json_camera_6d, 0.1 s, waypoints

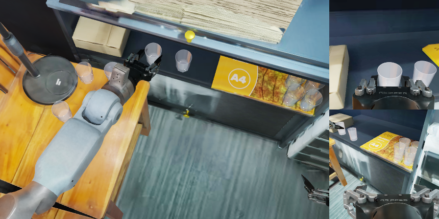R 407 154 1076, -26 -52 81, 94 -33 9, 104. L -34 -173 1259, 43 -57 70, 87 46 -16, 48. Camera 1196, 0 -33 -95
{"right": {"position": [0.407, 0.154, 1.076], "rotation": [-0.221, -0.787, -0.576, 0.941, -0.328, 0.088], "gripper": 0.104}, "left": {"position": [-0.034, -0.173, 1.259], "rotation": [0.231, -0.680, -0.696, 0.874, 0.459, -0.158], "gripper": 0.048}}

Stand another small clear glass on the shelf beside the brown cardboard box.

{"right": {"position": [0.407, 0.154, 1.076], "rotation": [-0.221, -0.787, -0.576, 0.941, -0.328, 0.088], "gripper": 0.104}, "left": {"position": [-0.029, -0.177, 1.274], "rotation": [0.229, -0.675, -0.702, 0.875, 0.458, -0.155], "gripper": 0.030}}
